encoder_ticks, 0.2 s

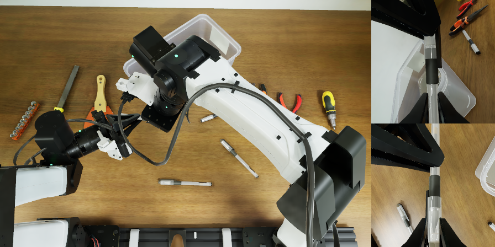R joints 43 109 99 -69 -13 -19, 265 56 179, -2 29 -96, 90 -41 -15, 13. L joints 1 87 11 58 59 67, 280 114 141, 51 -85 -15, -60 -23 -77, 9. Camera 39 -1 747, 36 -1 -93, 1 -100 1
2539,3284,3174,1261,1904,1828,13,2060,3039,2169,2707,2724,2812,9

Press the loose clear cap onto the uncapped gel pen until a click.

2549,3301,3176,1284,1878,1825,0,2040,3028,2173,2707,2793,2806,0
